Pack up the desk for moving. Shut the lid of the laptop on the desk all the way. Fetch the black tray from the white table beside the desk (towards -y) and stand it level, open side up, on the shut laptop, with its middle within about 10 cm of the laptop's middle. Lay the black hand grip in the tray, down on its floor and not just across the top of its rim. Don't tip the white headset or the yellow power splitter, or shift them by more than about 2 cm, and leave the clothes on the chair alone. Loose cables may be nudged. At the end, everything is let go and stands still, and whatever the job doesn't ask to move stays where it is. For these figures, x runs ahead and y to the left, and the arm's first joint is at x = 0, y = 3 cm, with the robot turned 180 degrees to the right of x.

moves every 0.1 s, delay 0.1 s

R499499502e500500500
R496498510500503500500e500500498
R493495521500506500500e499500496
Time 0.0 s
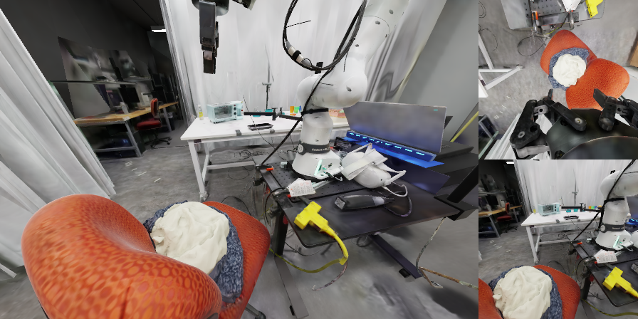C528 R481495349484599506510508401088e605429388

R488492537500510500500e499500493
R485487553499515499500e498499490
R484482568499519499500e497499488
R486477581500522499500e496499486
R491474593500525499500e495499484
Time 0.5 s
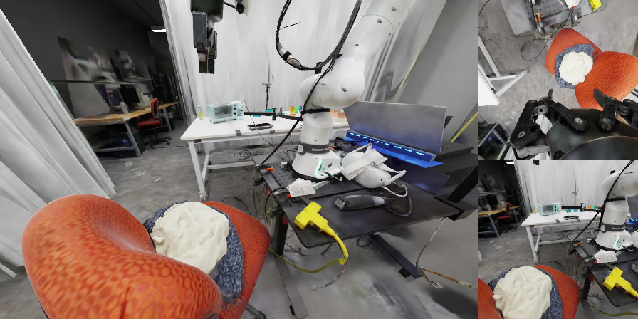C528 R477494362485599506498506400088e604429386

R498472604500527498500e493499482
R507470614500530498500e491499481
R519468621500533498500e489498481
R532467626499535498500e487498480
R548467628499537498500e485498481
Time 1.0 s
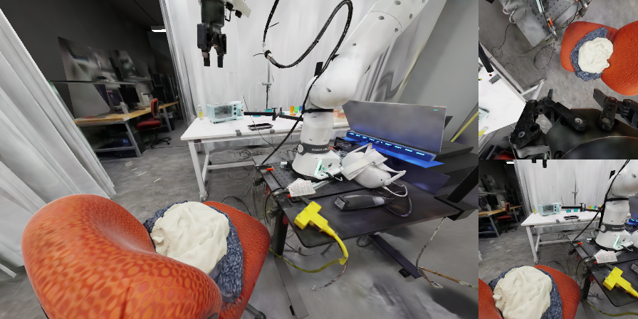C528 R477484406489599510458504410088e603429378

R538475589499526498500e488498487
R550474588499527498500e486498488
R566472591499531497500e483498487
R591468603498538497500e480498485
R572475576498529498500e483498491
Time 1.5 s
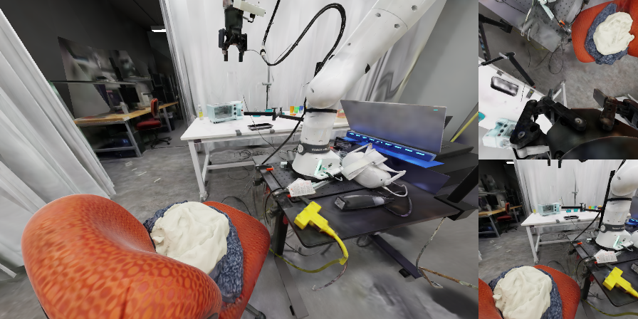C528 R497476446494599511425503434088e599429372

R584474571498531498500e482497492
R599473565498534498500e480497493
R626470566497540498500e476497491
R597476546498531499500e480497496
R606475535497532499500e480497498
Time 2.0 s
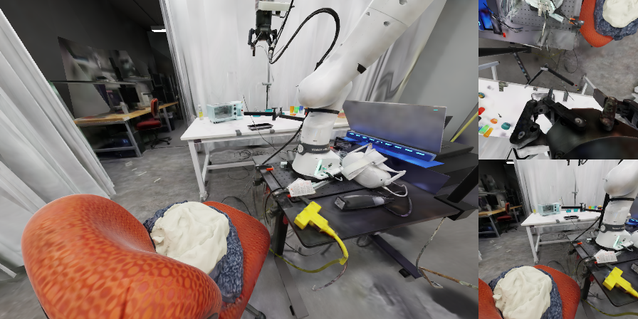C528 R530468472499599511405502469088e594429366

R617474523497534498500e478497499
R639471513496541499500e475497499
R605477506497531499500e481497502
R607477492497532500500e481497503
R610476478497533499500e480497504
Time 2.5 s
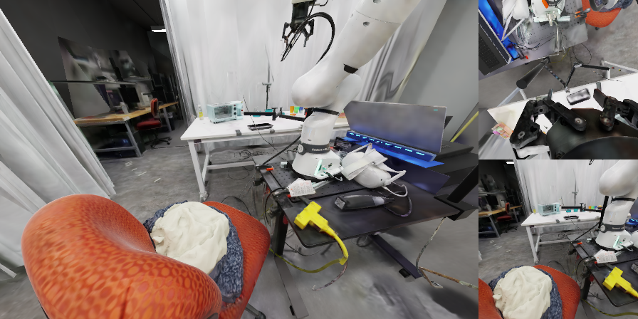C528 R580459481502600508401500517088e586428362

R625474462496539500500e477497504
R628473447496541501500e477497506
R619474434497541502500e478497507
R605475425497539502500e479497509
R589477420497537502500e481497510
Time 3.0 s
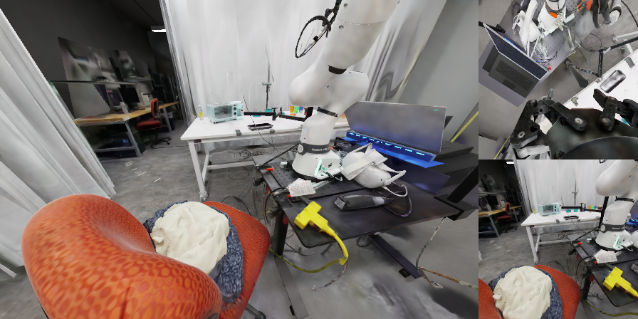C528 R625452463503600505421499561088e578429361

R575479419496534502500e483497512
R562480420496531502500e486497513
R550482424496529502500e489497513
R539484430497526501500e491497513
R530486439497522501500e493497512
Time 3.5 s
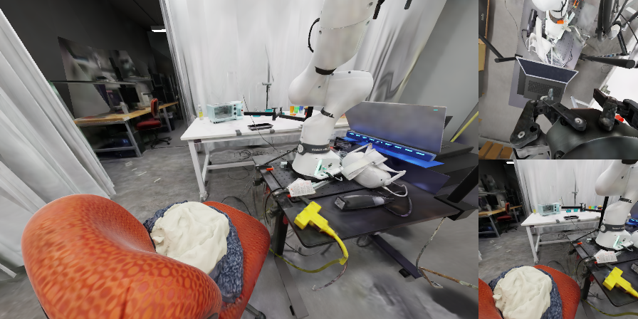C528 R651446432501600503453498588088e571429361

R522488449497519501500e495497511
R515490460497515502500e498497510
R510492473498511502500e501497510
R507493485498507501500e503497509
R504495492498504501500
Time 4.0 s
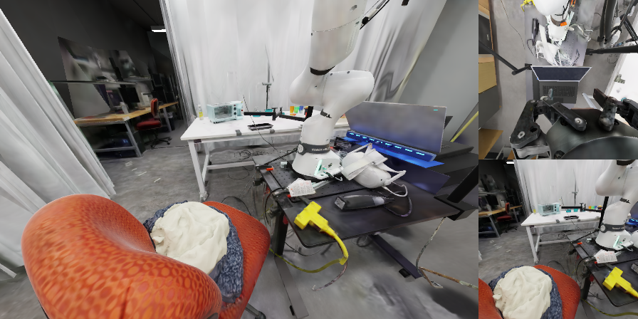C528 R658443416501600502470498596088e568429362

R503495496498503501500
R502495497498502501500
R502495496498502501500
R502495496498502501500
R502496496
R502497497
